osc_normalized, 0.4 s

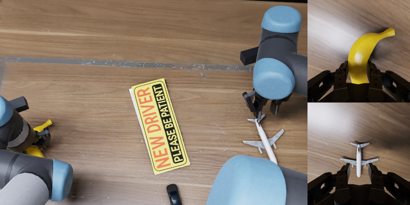R 401 -284 105, -32 -11 -94, 32 -95 0, 36. L 304 328 41, 0 0 -100, 39 -92 0, 36. Camera 37 2 1025, 38 1 -92, 1 -100 0

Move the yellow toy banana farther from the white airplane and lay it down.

[0.000, 0.000, 0.000, 0.000, 0.000, 0.000, 0.15, 0.001, 0.002, -0.014, 0.000, 0.000, 0.000, 1.00]
